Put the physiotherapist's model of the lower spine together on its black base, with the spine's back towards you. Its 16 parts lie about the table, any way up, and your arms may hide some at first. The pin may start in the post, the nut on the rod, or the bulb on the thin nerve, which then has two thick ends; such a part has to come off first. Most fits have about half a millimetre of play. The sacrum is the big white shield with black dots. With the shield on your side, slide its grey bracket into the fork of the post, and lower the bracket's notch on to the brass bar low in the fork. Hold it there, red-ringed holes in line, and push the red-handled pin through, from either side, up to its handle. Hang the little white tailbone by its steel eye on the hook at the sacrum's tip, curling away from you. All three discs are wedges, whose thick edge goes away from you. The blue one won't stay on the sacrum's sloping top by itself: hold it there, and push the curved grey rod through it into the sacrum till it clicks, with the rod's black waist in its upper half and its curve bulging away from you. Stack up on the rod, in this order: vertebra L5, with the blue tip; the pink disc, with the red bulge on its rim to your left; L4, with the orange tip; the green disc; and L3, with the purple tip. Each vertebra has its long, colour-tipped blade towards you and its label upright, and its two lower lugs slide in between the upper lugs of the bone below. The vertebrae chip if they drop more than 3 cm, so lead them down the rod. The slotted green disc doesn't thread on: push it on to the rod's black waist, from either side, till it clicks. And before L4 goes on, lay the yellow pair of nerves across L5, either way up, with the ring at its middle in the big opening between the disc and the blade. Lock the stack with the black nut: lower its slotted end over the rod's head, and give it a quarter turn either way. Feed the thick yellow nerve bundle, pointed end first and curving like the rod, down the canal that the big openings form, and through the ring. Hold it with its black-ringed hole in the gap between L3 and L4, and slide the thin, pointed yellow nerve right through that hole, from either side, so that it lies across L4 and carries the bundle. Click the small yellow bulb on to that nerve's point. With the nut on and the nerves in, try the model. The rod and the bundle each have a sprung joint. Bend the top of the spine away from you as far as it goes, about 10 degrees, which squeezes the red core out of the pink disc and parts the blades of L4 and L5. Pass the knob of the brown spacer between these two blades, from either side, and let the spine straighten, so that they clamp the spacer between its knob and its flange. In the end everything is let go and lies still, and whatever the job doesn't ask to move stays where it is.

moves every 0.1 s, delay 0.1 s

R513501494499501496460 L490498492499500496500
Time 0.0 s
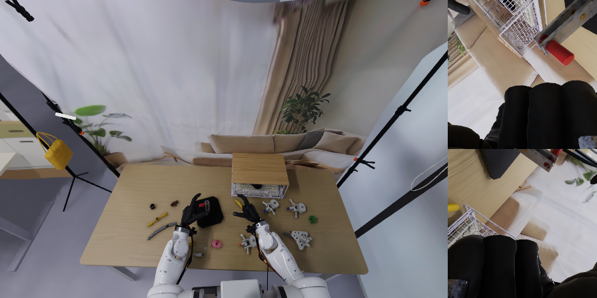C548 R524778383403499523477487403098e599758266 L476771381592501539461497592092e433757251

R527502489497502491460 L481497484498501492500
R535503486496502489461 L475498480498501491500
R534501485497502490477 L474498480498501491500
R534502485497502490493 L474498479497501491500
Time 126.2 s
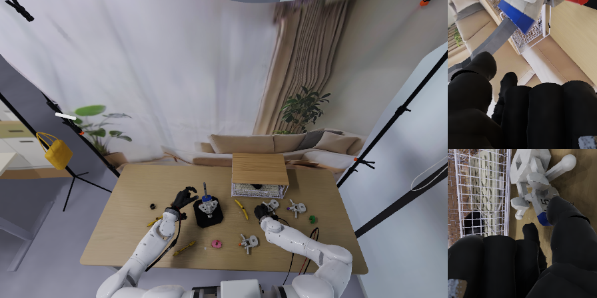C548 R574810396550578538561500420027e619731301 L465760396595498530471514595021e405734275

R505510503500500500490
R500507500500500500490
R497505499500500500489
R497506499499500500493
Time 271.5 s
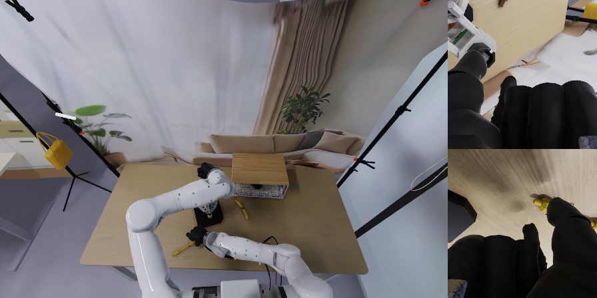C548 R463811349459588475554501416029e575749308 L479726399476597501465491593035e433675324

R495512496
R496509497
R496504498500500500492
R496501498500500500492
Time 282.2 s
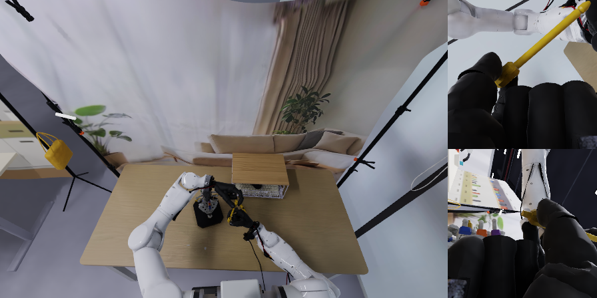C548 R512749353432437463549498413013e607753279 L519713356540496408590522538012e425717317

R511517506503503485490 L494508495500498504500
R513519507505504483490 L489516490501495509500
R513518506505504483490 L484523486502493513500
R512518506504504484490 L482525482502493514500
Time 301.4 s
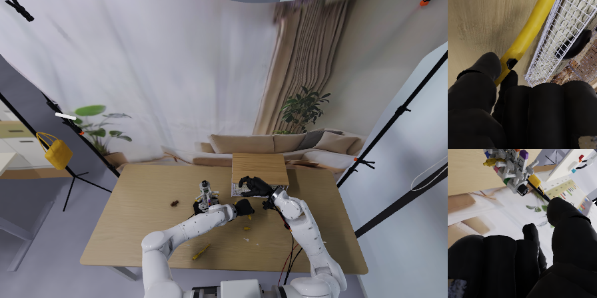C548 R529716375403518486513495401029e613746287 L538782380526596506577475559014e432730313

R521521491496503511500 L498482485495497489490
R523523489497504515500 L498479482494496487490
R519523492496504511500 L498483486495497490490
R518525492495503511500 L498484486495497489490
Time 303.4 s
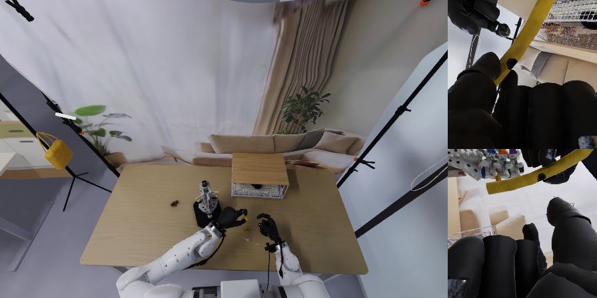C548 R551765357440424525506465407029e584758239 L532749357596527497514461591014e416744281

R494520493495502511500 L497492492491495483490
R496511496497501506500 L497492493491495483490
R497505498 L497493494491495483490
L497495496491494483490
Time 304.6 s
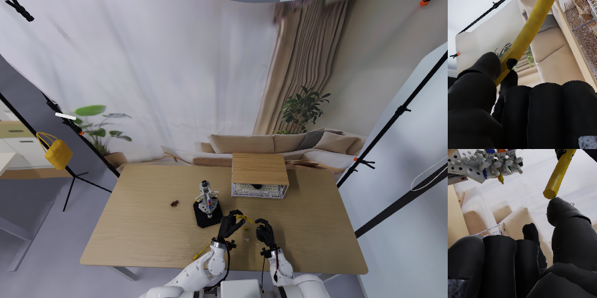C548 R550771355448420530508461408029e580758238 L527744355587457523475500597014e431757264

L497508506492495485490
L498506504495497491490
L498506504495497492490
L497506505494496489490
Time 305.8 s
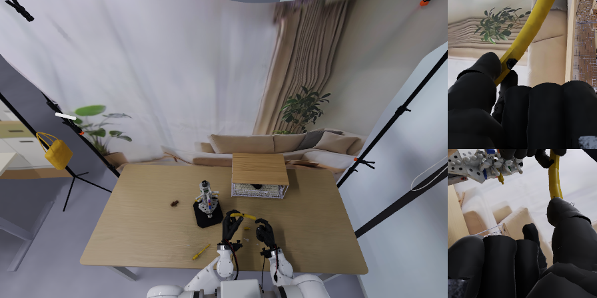C548 R550771355448420530508461408029e580758238 L525748359566436539469524592014e445762259

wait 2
R494490503
R489481507501500499500
R486476508
R487476509
R489480507
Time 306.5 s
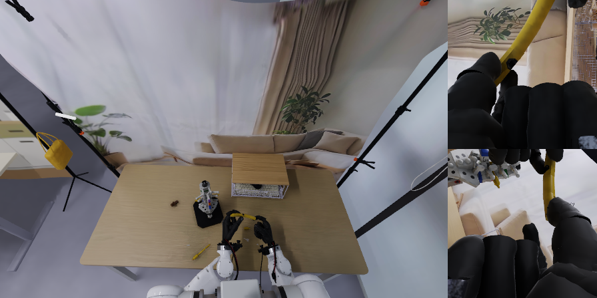C548 R545763358446421529508461408029e579758237 L525748359566436539469524592014e445762259

R491484505
R497490504500501500492
R502494503500500500492
R503496503500500500488
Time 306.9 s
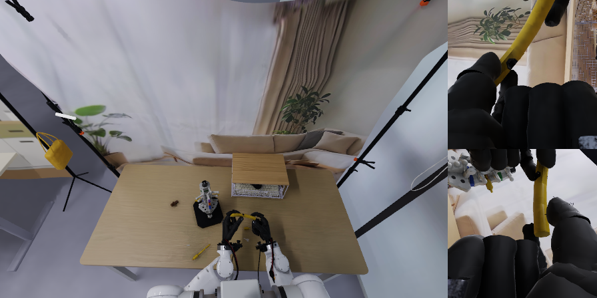C548 R543759359447421529508461408024e578758237 L525748359566436539469524592014e445762259

R504496503501501500491
R503496502501501500491
R503497502500501500494
R502498501
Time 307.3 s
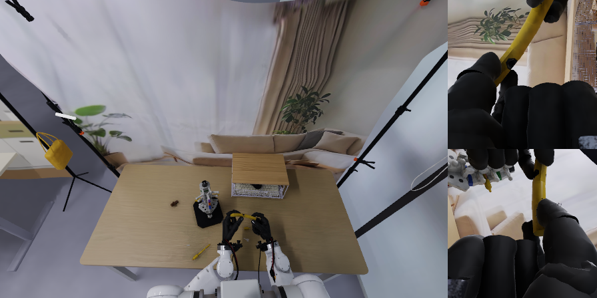C548 R543758360447421530508461408013e578758238 L525748359566436539469524592014e445762259

R502498501
R502498501
R502498501
R502498501
R502498501
R502498501
R502498501
R502499501
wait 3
L500500500500500500514
hold
L500500500500500500496
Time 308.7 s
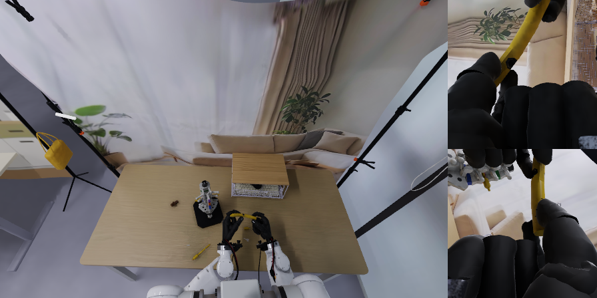C548 R544757360447420530507461408013e578758238 L525748359566436539469524592020e445762259

R498502499 L500500500500500500490
R498502499
R498501499
R498501499
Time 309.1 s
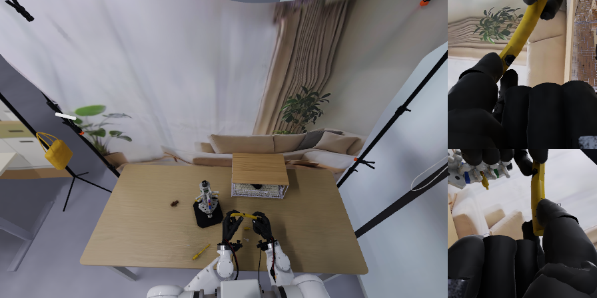C548 R544758360447421530507461408013e578758238 L525748359566436540469524592011e445762259

hold
L501501499500500500508
L502503498500500500508
L502504498500500500512
L503504498500500500509
L496508496500500500505
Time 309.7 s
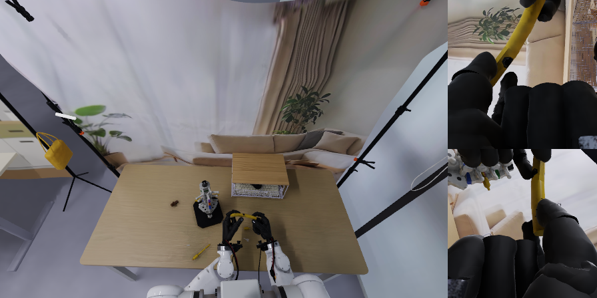C548 R544758360447421530507461408013e578758237 L525750359566436540468524592023e444762258

L490513492
L487515492
L488513493
L490510495
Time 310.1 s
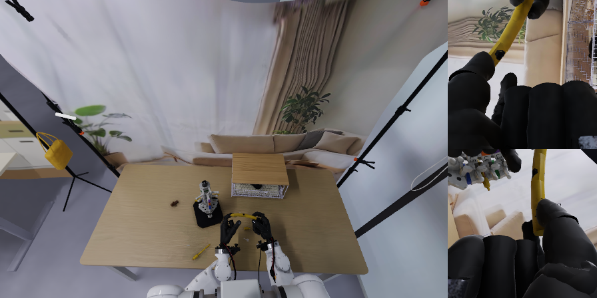C548 R544758360447421530507461408013e578758237 L521754356566436539468524592024e442761256

L492508496
L494506497
L495506497
L495506497
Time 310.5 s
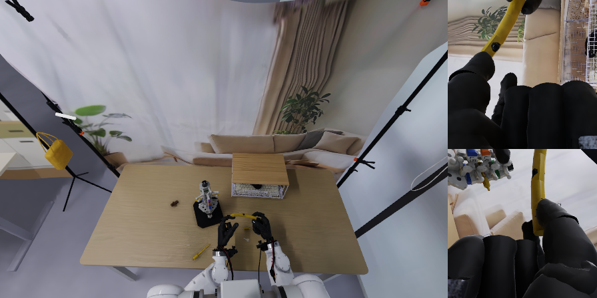C548 R544758360447421530507461408013e578758237 L518757354566436539468524592024e440760255

L494506497
L494505497
L496504498
L499502499
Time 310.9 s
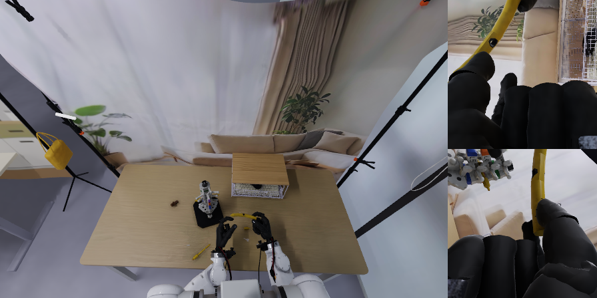C548 R544758360447421530507461408013e578758238 L517759353566436539468524592024e438760254

hold
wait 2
R495491502503500495500 L485500501496500504506
R490483503505501490500 L471499502492500507506
R489476504507502488500 L463495502492499509500
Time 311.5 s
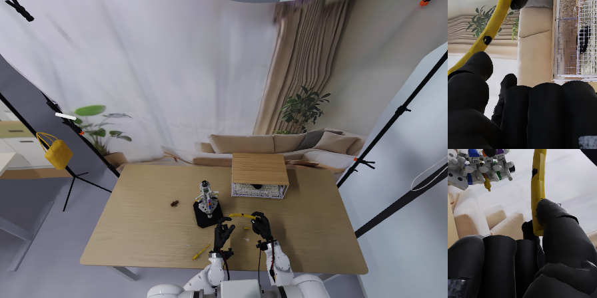C548 R542755361441424527504464407013e578758238 L510760354569443544466529590029e433757252

R488475504507502488500 L464495501492499510500
R489477505506501489500 L468496500492500509500
R489476505507501489500 L469500497492501509500
R488475505508502487500 L468504495492500511500
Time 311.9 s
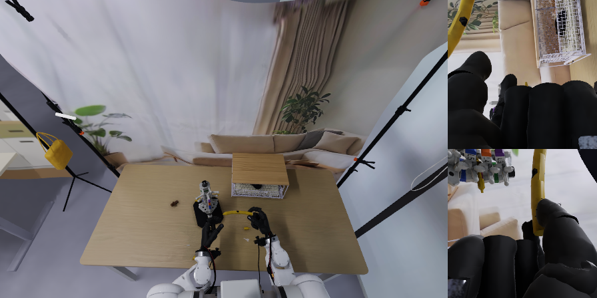C548 R537746362429433522496473404013e578759239 L496760354575459551461536585029e418748249

R489478504506501490500 L473504496494500510500
R489478503506501490500 L476507493494501510500
R488478504507502487500 L474514490493501512500
R490479504507502490500 L478514490494501511500
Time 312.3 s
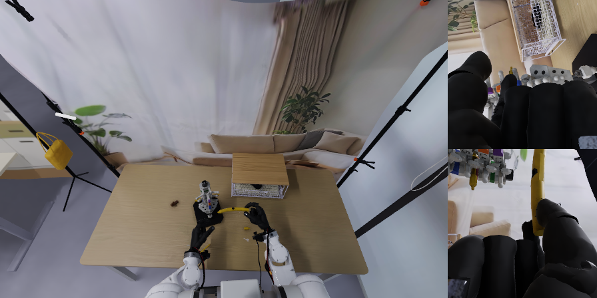C548 R531738363419444518490483402013e579760242 L485765351581478555456538581029e407738247

R489480504507501490500 L480515488495501511500
R487480504507501487500 L479519486494501512500
R489481503506501489500 L482518487494501511500e489481496
R489481504507502490500 L484518487495501511500
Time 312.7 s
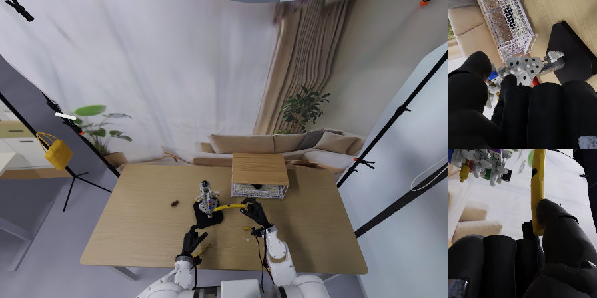C548 R527731365411456514487494401013e580761246 L477772346583496555450537578029e401729246

R487481505507502487500 L483522485495502513500
R489483503506501490500 L485519487496501511500
R489483503507501490500 L486520486496501512500
R486484505508502487500 L484524483495501515500
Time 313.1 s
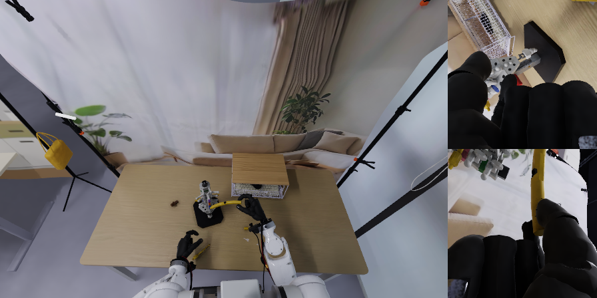C548 R522725366406470513484506401013e581762251 L471780340583514554445533577029e397723245

R489484503507501490500 L487520486495501511500
R488484503507501489500 L489520485496501512500
R484484505508502484500 L487524482495501517500
R481480505510501483500 L487525480495501519500
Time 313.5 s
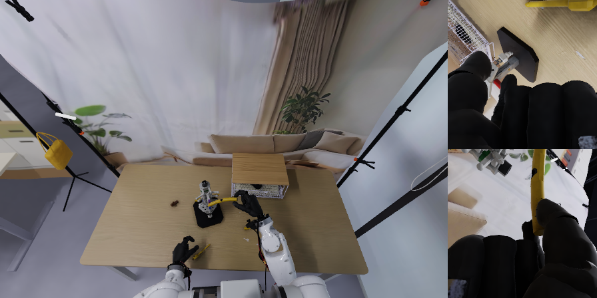C548 R516720368402487514484519403013e583762258 L465789334579535551440527575029e396720245

R481480505510501483500 L490522482496501518500
R481482505510502483500 L493520483496501518500
R481482504510502483500 L495518484497501518500
R481484504509501483500e511495535 L496516485497500518500
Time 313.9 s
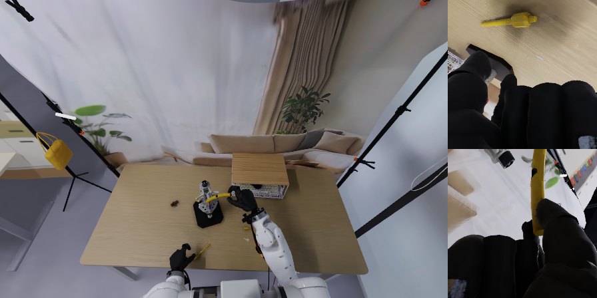C548 R509714370402510517488536408013e585762270 L461798327566558547435513575029e397722244

R481485504510501483500e511493536 L497515486497500518500
R480487505510501483500 L499511489498500514500
R480490505509501483500 L499510491499500511500
R481492506509502483500 L500505495500500506500
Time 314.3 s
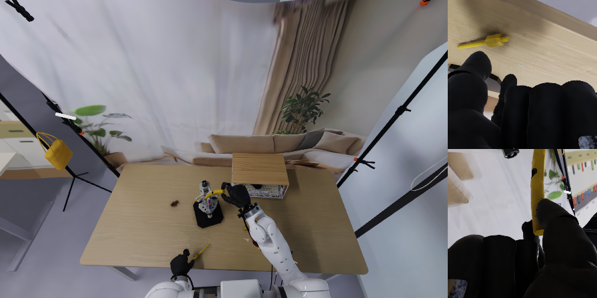C548 R501709372407531522496551414013e587759283 L460803322551573545433501575029e399725242

R481494506510502483500 L501502499
R480496505510501482500
R482498505508501483500
R489498504505501490500
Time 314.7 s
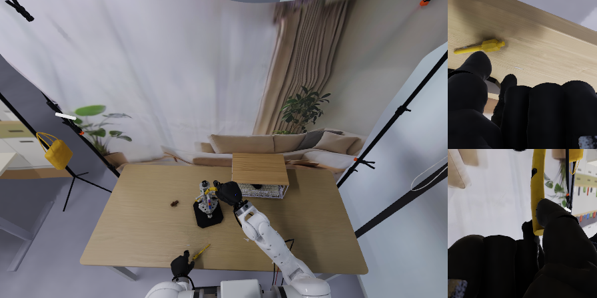C548 R494707374418549530508562422013e587756294 L460803321550574545433500575029e400727242

R491498503504501492500
R491500504505501491500
R490499503505501492500
R492500503504501493500
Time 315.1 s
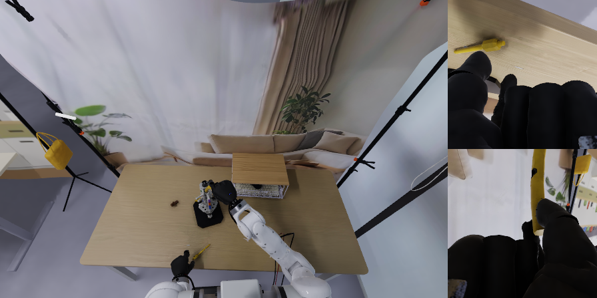C548 R490707375425555535514566426013e586753300 L460803322550574545433500575029e400727242

R494499502502500496500
R495500502502500495500
R494500503503501494500
R493499503504501494500
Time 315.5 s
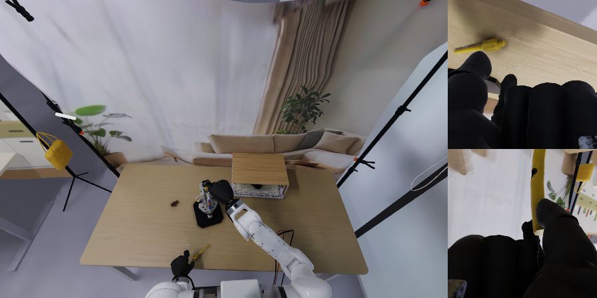C548 R488707375429559538518568429013e585751303 L460803322550574545433500575029e400727242

R495500502502500496500
R498500501
hold
hold
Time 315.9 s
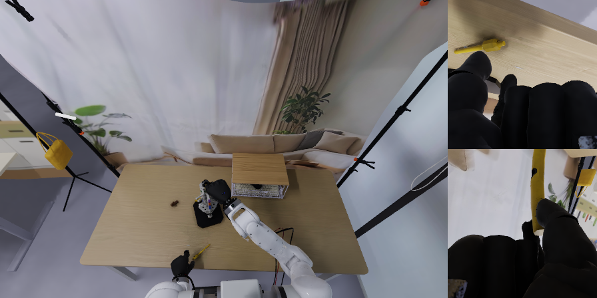C548 R487707376431561539520568430013e584750305 L460803322550574545433500575029e401728242

hold
L503513503
L506526506499501500500
L508529508
L510524510
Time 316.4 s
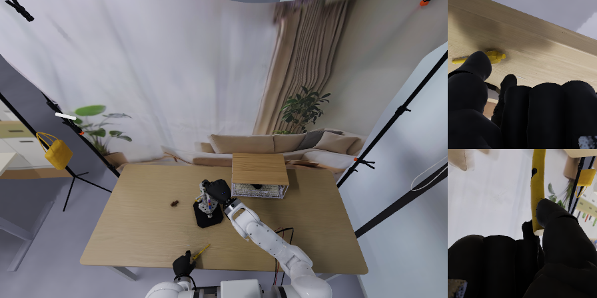C548 R487707376431561539520568430013e584750305 L462811323551574544434501575029e404732243

L509516508
L506510505
L503503504501500500492
L503502502500500500492
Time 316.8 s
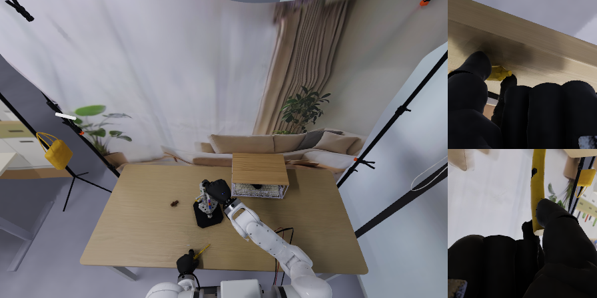C548 R487707376431561539520568430013e584750305 L464814326551574544434500575028e407737244

L500500500
L500500500
hold
hold
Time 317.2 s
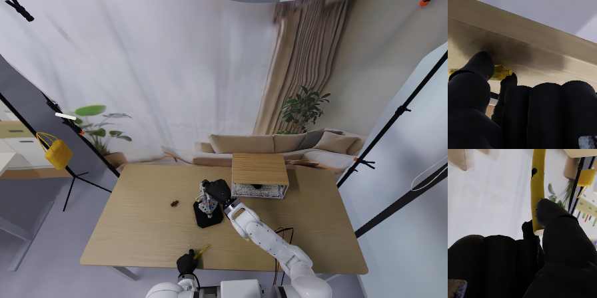C548 R487707376431561539520568430013e584750305 L465815326550574544434500575024e407737244

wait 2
L500502499500500500510
L499503499500500500510
L500502500500500500495
L501501501499500500492
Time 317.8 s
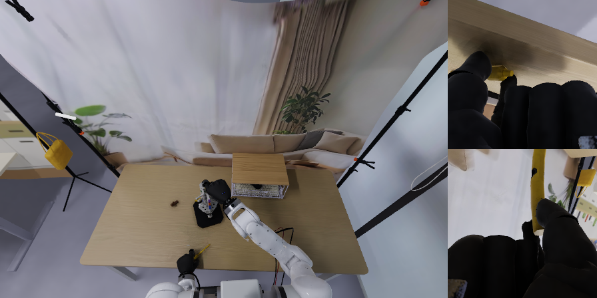C548 R487707376431561539520568430013e584750305 L465815327551574545434500575028e407737244

L502500503499500500488
L504500502499500500491
L503500501499500500491
L501501500500500500494
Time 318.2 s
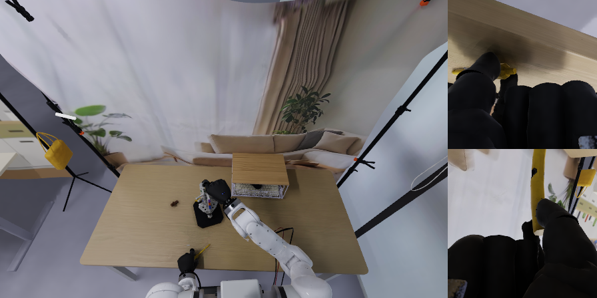C548 R487707376431561539520568430013e584750305 L466814328551574544434500575013e408738244

hold
hold
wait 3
L499489499
L499477499
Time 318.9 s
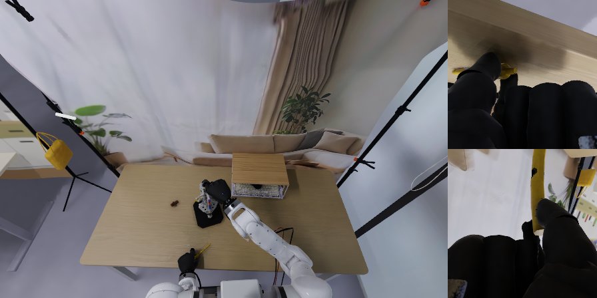C548 R487707376431561539520568430013e584750305 L466814327550574544434500575013e407737245

L501469501
L502470502
L501482501e496494495
L501492501e500498494
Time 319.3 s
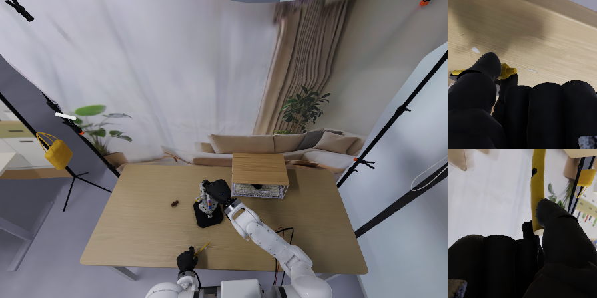C548 R487707376431561539520568430013e584750305 L466804328550574544435499576013e404734244

hold
L501497501
L501497501
L501497501
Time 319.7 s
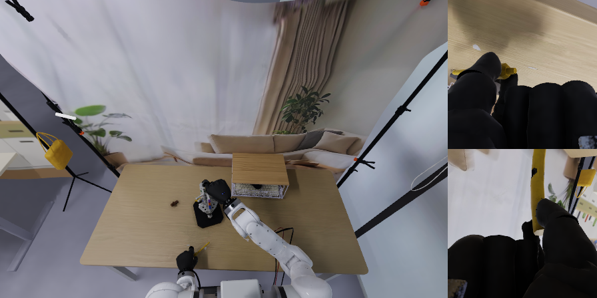C548 R487707376431561539520568430013e584750305 L466804327550574544434500575013e404733243

hold
hold
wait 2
L497486502504501502490
L494471504509503504490
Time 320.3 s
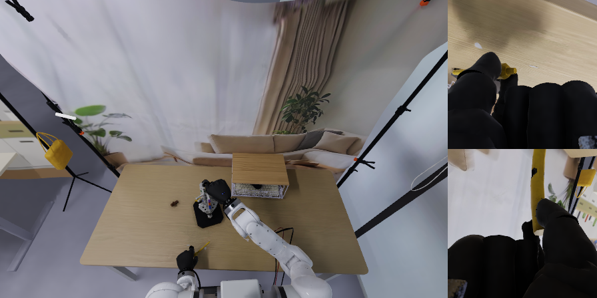C548 R487707376431561539520568430013e584750305 L465802328550574545435498576013e403731243

L491459506514505506490
L489454506515505508490
L489454508516505508490
L489455511516506508490
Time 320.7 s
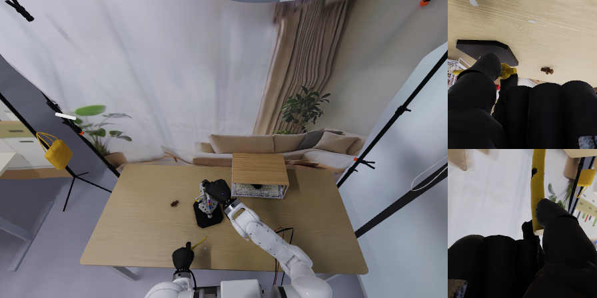C548 R487707376431561539520568430013e584750305 L461783331546568558442474577013e398724244

L489460514516506508490e491480501
L489463517516506508490e493484501
L487469520516505508490
L487469524517505508490
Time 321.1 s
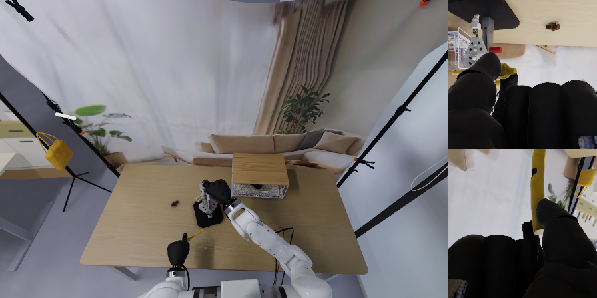C548 R487707376431561539520568430013e584750305 L457767337544559568453450573013e395717245

L486474527517505508490
L486474530517505509490
L486479531516505509490
L487480532516505508490
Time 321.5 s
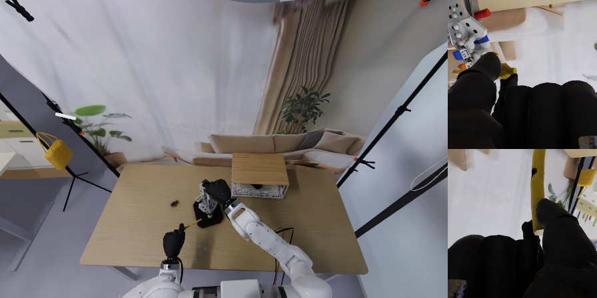C548 R487707376431561539520568430013e584750305 L452757348543547577467429562013e394716249

L489488523511502505490
L490491524511502505490e506516501
L490491530513504506490
L488494528510501505490
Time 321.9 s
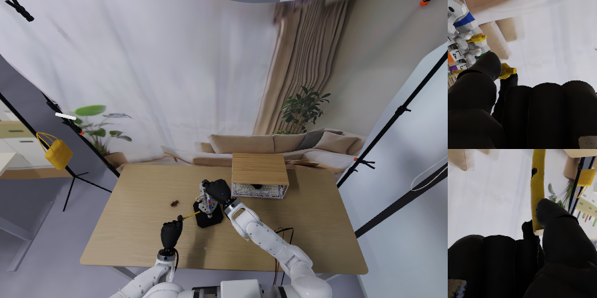C548 R487707376431561539520568430013e584750305 L449753358545538581477417551013e395720251

L489495529510502505490
L491497532512503506490
L488497532511502505490
L492498527509502504490
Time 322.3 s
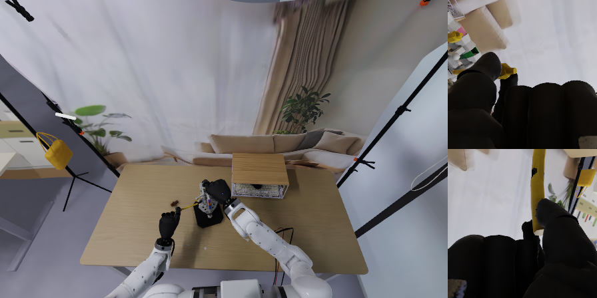C548 R487707376431561539520568430013e584750305 L445751369545529584486409539013e399728256

L495498523508502504490
L496499519506501503490
L497499516505500502490
L498499512504501501490e510512506
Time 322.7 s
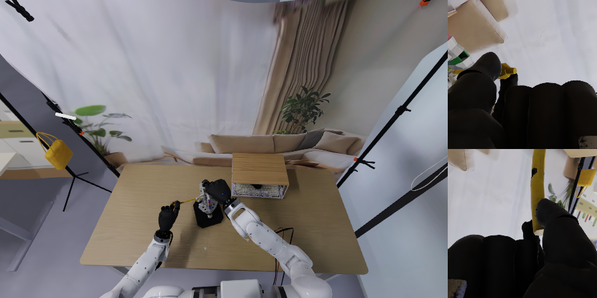C548 R487707376431561539520568430013e584750305 L443751376546524586491405531013e403734261

L502499508
L502499505
L505500504
L506500504
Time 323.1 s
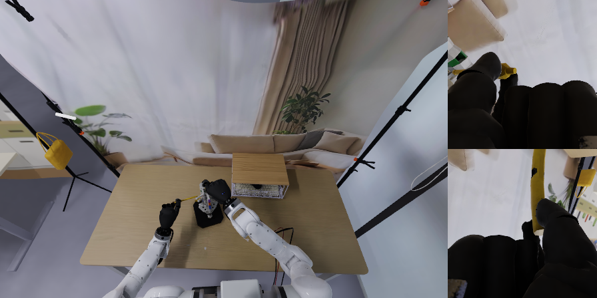C548 R487707376431561539520568430013e584750305 L445751379547523585492405530013e405737262

L507500504
L505500503
L502500502
hold
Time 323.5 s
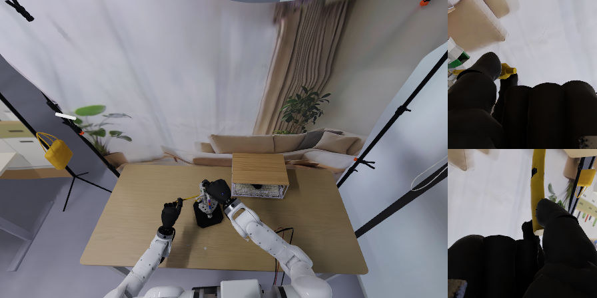C548 R487707376431561539520568430013e584750305 L446751380547523586492405530013e406738263

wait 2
R500503502499499500500
R499505504497499501500
R500507506496500500500
R499507507496500499500
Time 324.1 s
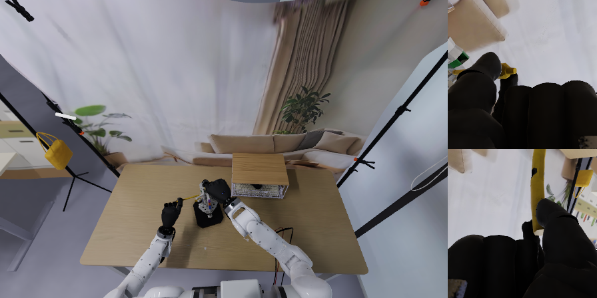C548 R486708377431562536521566428013e584750306 L446751380547523586492405530013e406738263

R498508507496500498500 L500500500501500500504
R498508508495500498500
R498509508494500499500
R499509509494501499500
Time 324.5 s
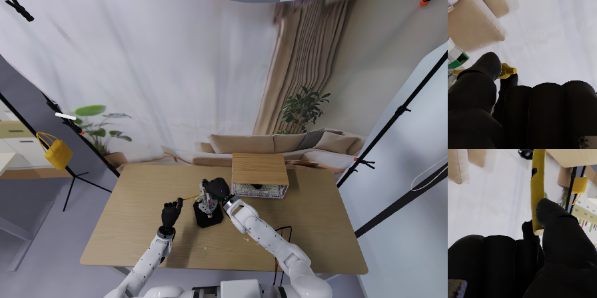C548 R485712380432566532523560423013e582749307 L446751380546522586492405529013e406738264

R498510509494500498500
R498510509494500498500
R499511509494501498500
R498511508494500498500
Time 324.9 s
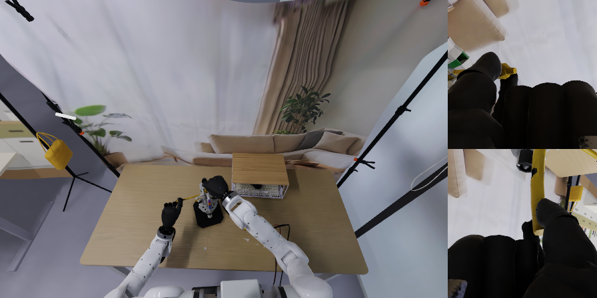C548 R484717383434571526524552418013e580748309 L446751380547522586492405529013e406738264

R498510507495500498500
R499509507496501499500
R499509505496500499500
R499509505495500499500
